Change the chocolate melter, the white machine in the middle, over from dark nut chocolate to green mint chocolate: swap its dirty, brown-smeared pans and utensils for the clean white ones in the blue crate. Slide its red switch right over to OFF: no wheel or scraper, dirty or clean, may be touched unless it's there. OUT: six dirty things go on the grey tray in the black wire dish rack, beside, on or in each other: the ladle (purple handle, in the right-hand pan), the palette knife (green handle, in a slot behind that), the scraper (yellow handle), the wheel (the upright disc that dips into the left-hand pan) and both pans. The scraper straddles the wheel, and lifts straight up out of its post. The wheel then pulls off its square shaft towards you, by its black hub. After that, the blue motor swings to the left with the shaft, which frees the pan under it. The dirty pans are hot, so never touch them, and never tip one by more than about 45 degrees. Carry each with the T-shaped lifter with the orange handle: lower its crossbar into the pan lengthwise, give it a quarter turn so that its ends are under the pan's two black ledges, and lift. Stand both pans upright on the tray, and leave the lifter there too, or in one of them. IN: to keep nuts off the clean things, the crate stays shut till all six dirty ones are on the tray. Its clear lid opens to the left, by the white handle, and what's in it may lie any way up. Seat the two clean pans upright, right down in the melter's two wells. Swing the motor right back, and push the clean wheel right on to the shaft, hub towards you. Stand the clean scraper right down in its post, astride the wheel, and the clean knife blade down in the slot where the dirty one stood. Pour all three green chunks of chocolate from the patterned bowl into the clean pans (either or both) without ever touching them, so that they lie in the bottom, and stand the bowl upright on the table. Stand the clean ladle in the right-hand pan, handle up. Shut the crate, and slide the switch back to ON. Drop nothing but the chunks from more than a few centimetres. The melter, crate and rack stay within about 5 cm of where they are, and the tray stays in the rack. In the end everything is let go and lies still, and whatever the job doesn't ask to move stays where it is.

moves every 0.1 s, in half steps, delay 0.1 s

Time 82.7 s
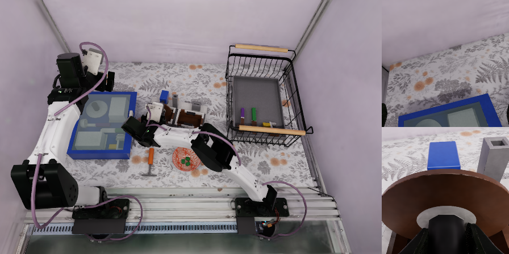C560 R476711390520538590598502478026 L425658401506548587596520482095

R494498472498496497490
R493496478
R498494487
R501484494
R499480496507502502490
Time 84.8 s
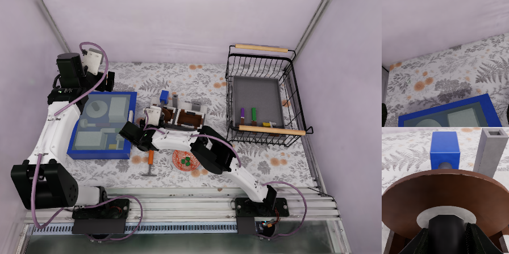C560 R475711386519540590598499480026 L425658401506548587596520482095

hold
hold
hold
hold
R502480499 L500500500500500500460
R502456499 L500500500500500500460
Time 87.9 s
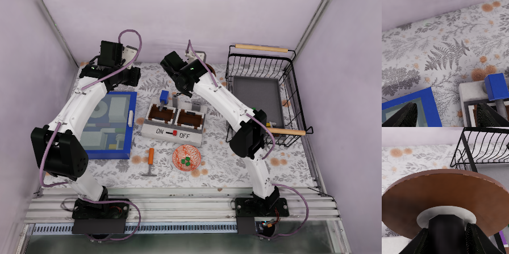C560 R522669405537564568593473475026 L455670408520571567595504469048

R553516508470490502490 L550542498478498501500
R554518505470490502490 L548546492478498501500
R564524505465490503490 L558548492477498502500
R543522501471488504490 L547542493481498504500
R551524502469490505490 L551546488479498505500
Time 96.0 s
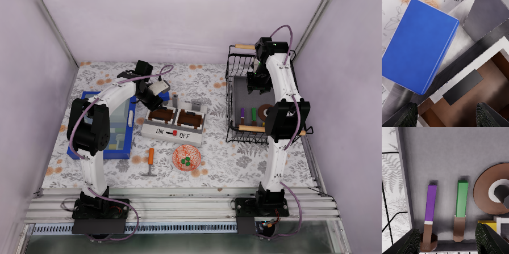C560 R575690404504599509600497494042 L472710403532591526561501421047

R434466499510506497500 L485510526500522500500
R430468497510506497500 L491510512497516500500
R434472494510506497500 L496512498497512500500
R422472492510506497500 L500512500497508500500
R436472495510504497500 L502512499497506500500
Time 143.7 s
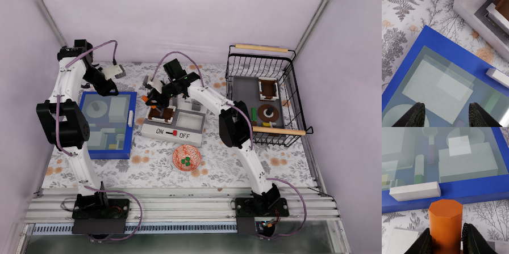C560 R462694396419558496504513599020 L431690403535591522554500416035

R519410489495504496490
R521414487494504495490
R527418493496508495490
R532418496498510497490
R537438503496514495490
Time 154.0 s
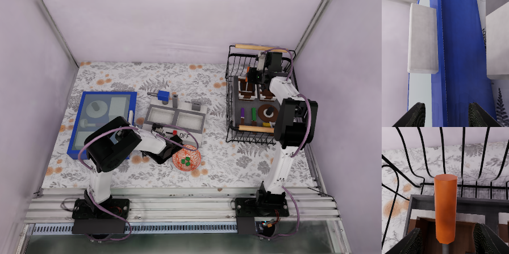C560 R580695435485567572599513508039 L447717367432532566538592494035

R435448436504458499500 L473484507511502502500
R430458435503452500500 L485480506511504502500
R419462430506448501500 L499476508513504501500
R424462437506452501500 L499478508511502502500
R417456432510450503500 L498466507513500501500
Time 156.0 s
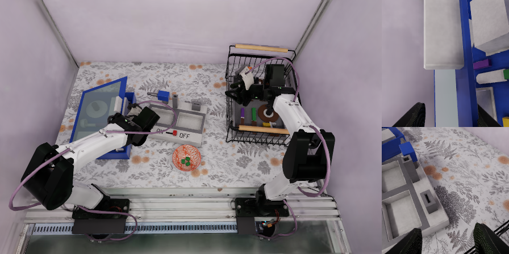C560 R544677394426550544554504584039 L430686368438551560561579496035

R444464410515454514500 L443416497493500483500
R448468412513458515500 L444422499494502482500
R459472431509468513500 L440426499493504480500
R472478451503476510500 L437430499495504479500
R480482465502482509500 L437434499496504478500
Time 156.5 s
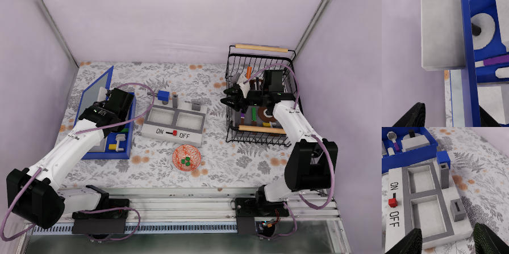C560 R539674385418545536540500591039 L417673368444562555572570495035

R483486470499486508500 L436438500497504480500
R484484475498488507500 L434442501497506480500
R485486476498488507500 L435446503497506480500
R486486478498490507500 L431452504499506478500
R489486485501492504500 L429458505499506478500
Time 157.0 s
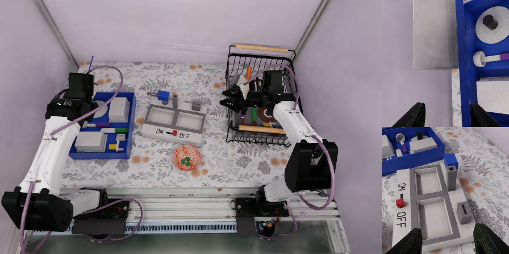C560 R537674383416543532537502593039 L403666367450570551580560497035

R494486492 L429464508499508478500
R498490497 L458474514499510486500
R500494503 L458482514499510486500
R501496504 L452486513500510483500
R501496504 L431484511500506480500
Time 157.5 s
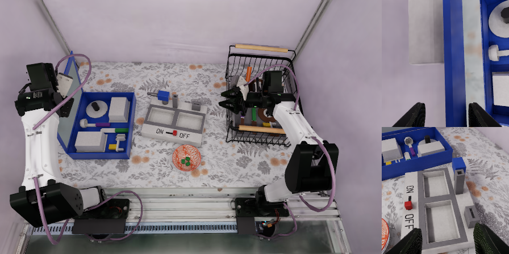C560 R536673381414542530534502594039 L390662366458577548587550497035

R501496504 L444484511502504486500
R501496504 L451490511502504486500
R501496504 L452494513501506484500
R501498504 L432492513504502482500
L437492512505500486500
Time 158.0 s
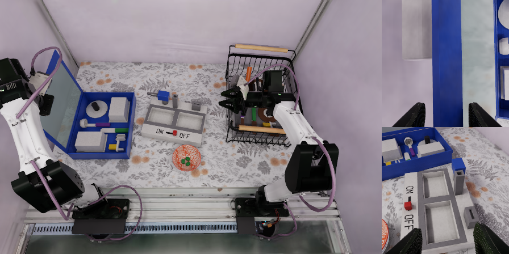C560 R536672382414542531534501594039 L374663364463583542592540501035

L480476503506504491500
L520458497505510494500
L532446489505510496500
L528454494506510498500
L525460497507508500500
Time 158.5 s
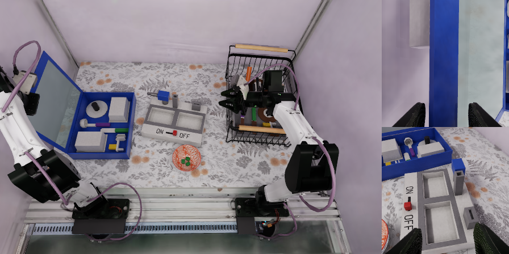C560 R536672382414542531534501594039 L371660361466585540593536501035

L522462499507508500500
L520454500511506502500
L518450504512506503500
L518456504512506503500
L518458504512506503500
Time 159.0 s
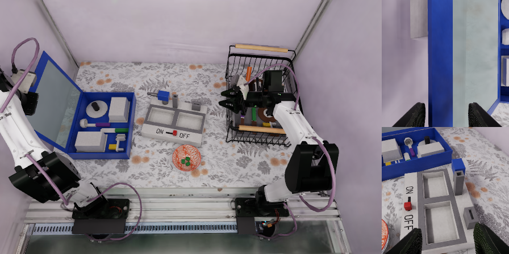C560 R536672382414542531534501594039 L373657359467586539594535500035

L516456505512506503500
L516456505514506505500
L515458507514506505500
L513466508512506503500
L512468509512506503500
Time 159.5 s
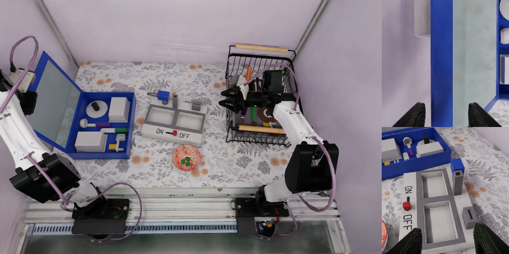C560 R536672382415542531535501594039 L374655358467586539594535500035

L511468512512506503500
L511470512512506503500
L511470512514506505500
L508474511512506503500
L507480510510504503500
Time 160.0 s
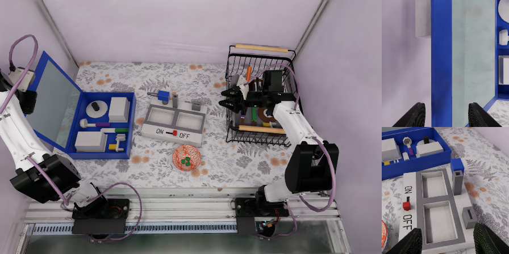C560 R536672382415542531535501594039 L374653358468585541593536500035

L502484509508502504500
L499492508
L496498505
L498502504
L500504503
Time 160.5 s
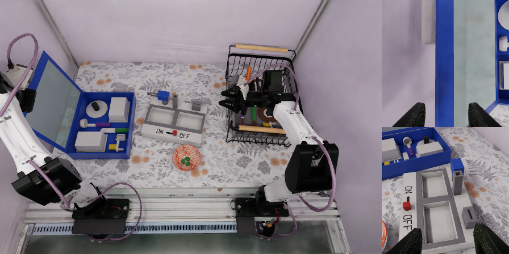C560 R536672382415542531535501594039 L375650359466583545593537501035

L500506500
L499506498
L500508497
L500508497
L500508497
L500506497
L499504498
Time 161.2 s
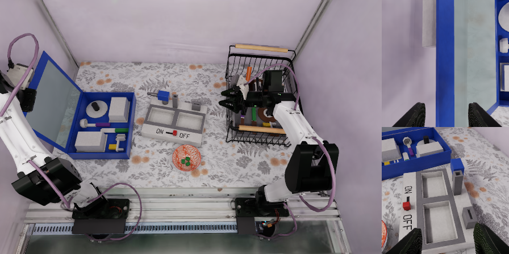C560 R536672382415542531535501594039 L375650360466583545593537501035

L499504498
hold
L499484498494508502540
L497464500490518507540
L508464511485528511540
L521480525480538510515
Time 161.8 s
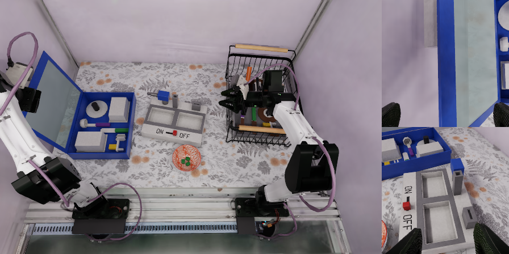C560 R536672382415542531535501594039 L374645360465581547591541496078

L539522526470542502510
L549544526464544499500
L551556519463542500500
L552560517463540500500
L552564514462540503500
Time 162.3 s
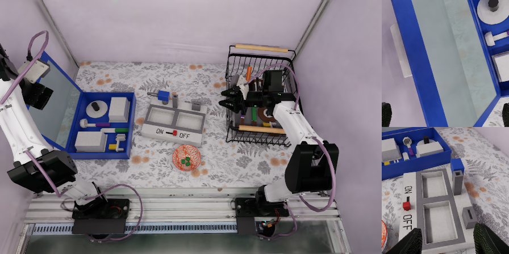C560 R536672382415542531535501594039 L384649366475587542585540466087

L550576510460540502500
L549588506457540502500
L548590504457540502500
L547588500458540504500
L546586498459540505500
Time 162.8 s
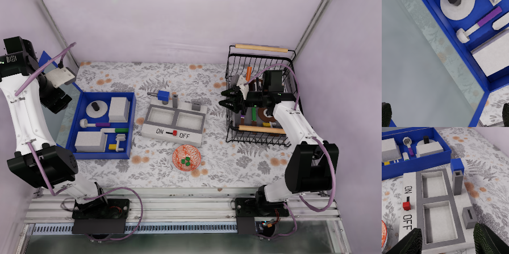C560 R536672382415542531535501594039 L396661369484594530572532439087

L542588494460540507500
L540588493462542508500
L536588491463542510500
L532588494464542512500
L528590491467544512500
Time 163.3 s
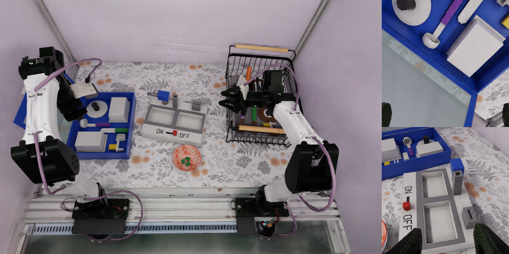C560 R536672382415542531535501594039 L406676368486598514553520417087

L523592491468544514500
L516594488471546514500
L510594490473548515500
L500596493476550515500
L492592496479548515500
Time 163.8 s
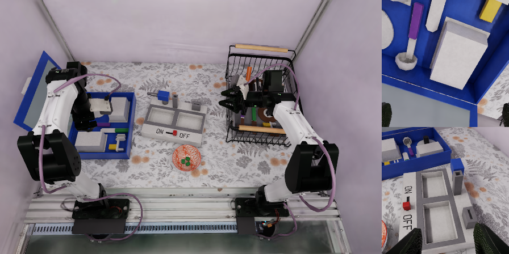C560 R536672382415542531535501594039 L411693365483599504527508404087

L487572499483540515500
L480560497487530512500
L478550494487522509500
L475546486487516509500
L477540485486514508500
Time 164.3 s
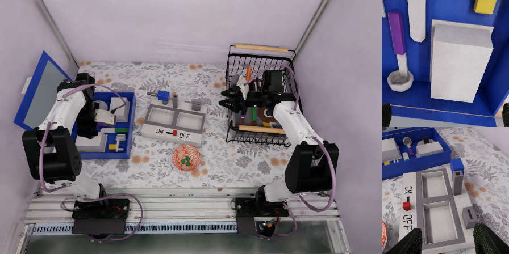C560 R536672382415542531535501594039 L410704365478598503509505401087

L475534483486510508500
L475530483486508505500
L479530481485506506500
L480530480485506506500
L481530477484506505500
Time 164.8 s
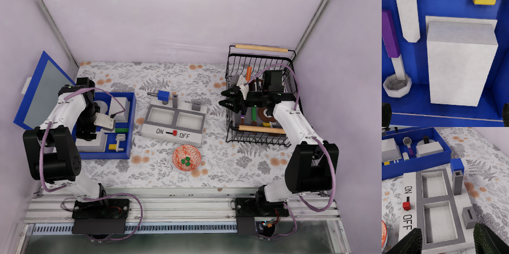C560 R536672382415542531535501594039 L408707364476597503504504400087

L482528479484504505500
L483524480485502503500
L486520481485502503500
L489518481487502502500
L487516479487500502500
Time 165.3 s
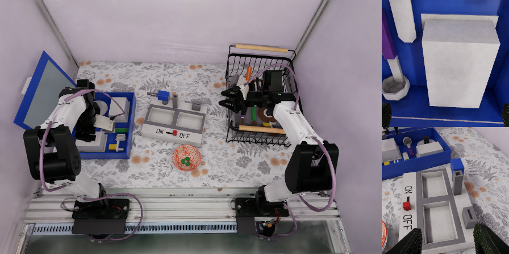C560 R536672382415542531535501594039 L407709364475597503502504400087

L487516479487500502500
L489514481487500502500
L491512482487500502500
L495510484488500501500
L499504488493500500500
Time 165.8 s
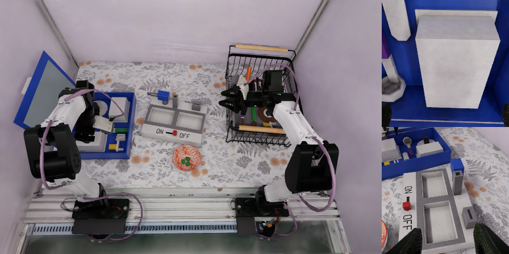C560 R536672382415542531535501594039 L406711363474597500502501400087

L500500490
L501498494
hold
hold
hold
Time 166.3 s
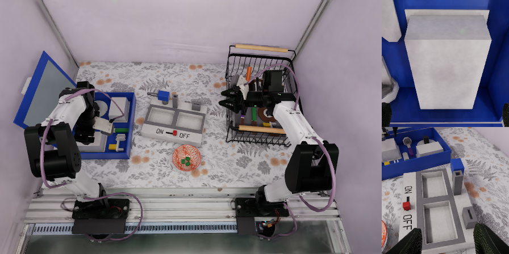C560 R536672382415542531535501594039 L405711362474597498502498400087

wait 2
L492522506503502500500
L486540508504502502500
L484544509506502501500
L483544515507502502500
L487538519507502502500
L489536518507502502500
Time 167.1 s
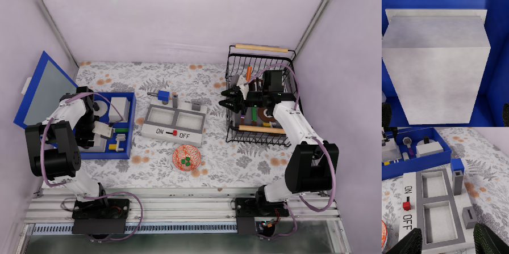C560 R536672382415542531535501594039 L403718360474596497502497400087

L489534515
L491524514506502501500
L492518513
L494518512
L494522509
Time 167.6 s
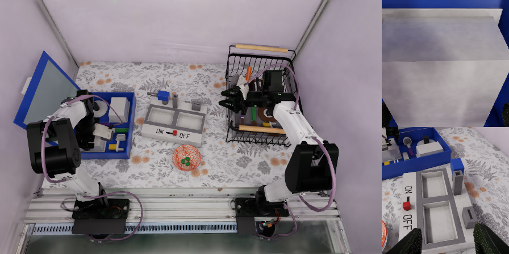C560 R536672382415542531535501594039 L402722360474596497501498400088

L495524506501502502500
L493522508
L495516511
L497510510
L497506510
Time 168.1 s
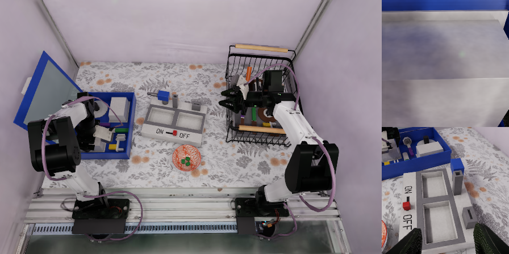C560 R536672382415542531535501594039 L402725360474596497501497400088

L498506507
L498506507
L498506507
L498504507
L498502504
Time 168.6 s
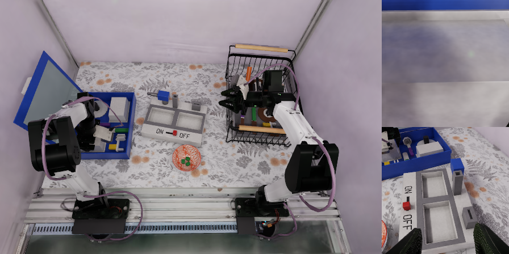C560 R536672382415542531535501594039 L401725361473596498500498400088

hold
hold
hold
hold
L500500500499500498474
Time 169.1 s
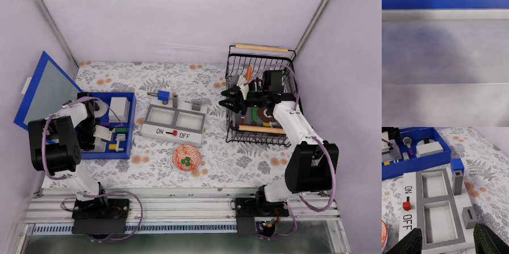C560 R536672382415542531535501594039 L401726361473596498500498400088

L500500500499500498474
L500500500499500498482
L503500500499500498491
L502500499499500498491
L501500502500500500491
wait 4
R496478501484506502490 L502468496499500498490
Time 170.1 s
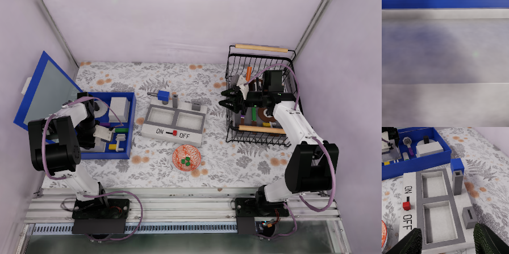C560 R536672382415542531535501594039 L401726361473596498500498400072

R488456501468512504490 L503436490496500498490
R484438502459514505493 L510410507499500496490
R482430503458514506500 L516392528509502496490
R486450498460512507500 L529392546518502491490
R489472495460512507500 L542402551524502485490
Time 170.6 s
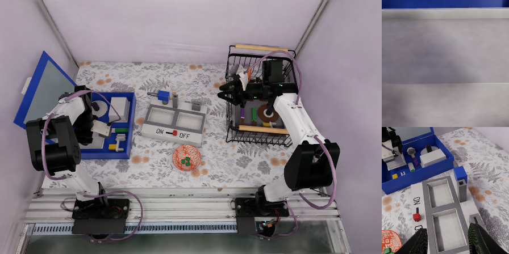C560 R533662384414543528539517591030 L401716364474597497500497400072

R491482494462510506500 L553408555525500479490
R494486495474508505500 L545428541521498482490
R493482498476506505500 L551430542525496479490
R492482496476506508500 L559434543524494475490
R489480495474504509500 L566430549527492473490
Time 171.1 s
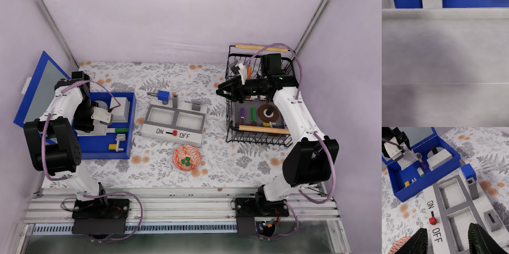C560 R532661383414545524542534584030 L407706372483598506500506400072

R486480498471504511500 L577424560531490468490
R484482495469504515500 L582430561533488464490
R484482495473502515500 L572444547528490467490
R482486493470500517500 L578448549527490463490
R479486495469500518500 L583446553529488459490
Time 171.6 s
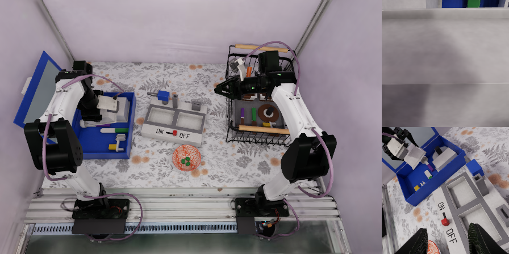C560 R530661384413545520543549576030 L418698380498598518507518402072

R482484496475500516500 L571444552530490466490
R479488495471500519500 L579442561533490461490
R478488497471500521500 L585440564534488455490
R476496501468500524500 L594434567537488446490
R474502505466500525500 L603430569539488442490
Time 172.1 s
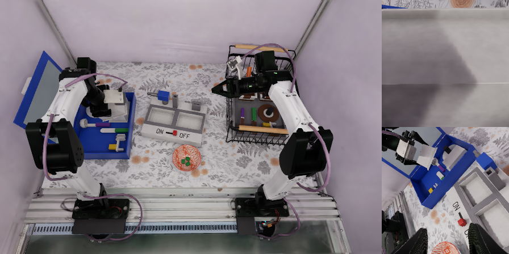C560 R527662384410540514540566564030 L429695387515595528519525405072

R472510506466500525500 L607426565537490438490
R471518504463500524500 L610426558534490438490
R468524504463500524500 L610428545530494436490
R466524505463498524500 L607430538527496433490
R464526502463498524500 L606426529525498432490
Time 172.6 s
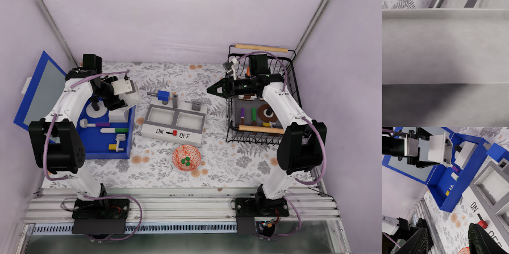C560 R523667385406533508533583546030 L444690396539583540534528410072

R463524500463498524500 L606420526526500431490
R459526495462500523500 L607412518525504429490
R455524493464500522500 L607406511525508429490
R449520488464500522500 L603398501525512429490
R447518485464500519500 L600392494523514431490
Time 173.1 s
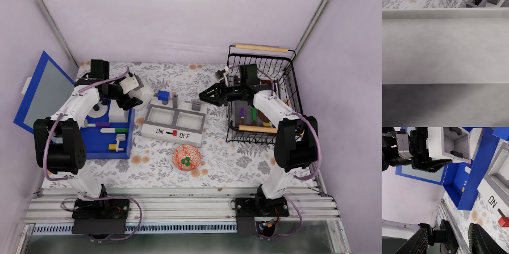C560 R515676384403524503524594522030 L458689398561566543545516412072

R443520473465502516500 L597392481522518432490
R443522463465502513500 L596392472521522430490
R460512472478504511500 L591394458519526431490
R478496491490504507500 L588394448520530433490
R495480511504506505500 L583390437521534437490
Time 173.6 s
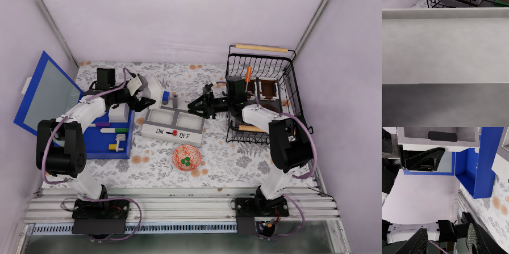C560 R505683376402518496518598500030 L471686394581542540544500410072

R502482516508506504500 L576388432523536441490
R502486513507506502500 L561390441526532451490
R504488512508506501500 L549398442528528460490
R504492509506504501500 L540406443528526467490
R504494505 L535416442527524473490
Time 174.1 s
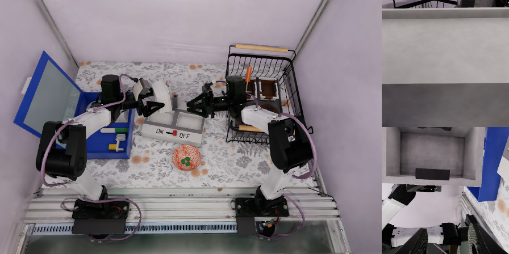C560 R505681378401517498517599501030 L480680387593520531533491406072

R502496503 L531422445527522475490
R502496499 L526426451526518478490
L523430453526516481490
L518434460524514485490
L520436466525510487490
